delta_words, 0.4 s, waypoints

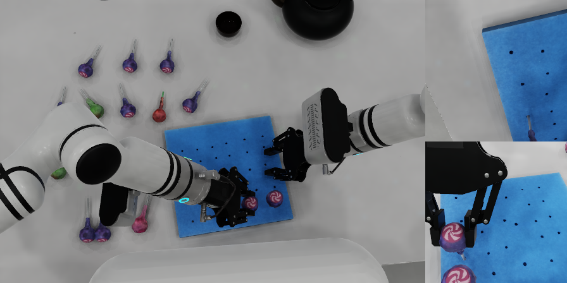R 103 750 222, -58 81 1, 1 0 100, 31. L 55 703 139, 58 81 -2, 6 -1 100, 23. Camera 774, 0 94 33, 100 0 0

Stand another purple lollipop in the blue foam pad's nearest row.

R right 2 down 3 near 2 tipaway 0 close 1 L left 5 up 6 near 1 tipaway 0 open 14
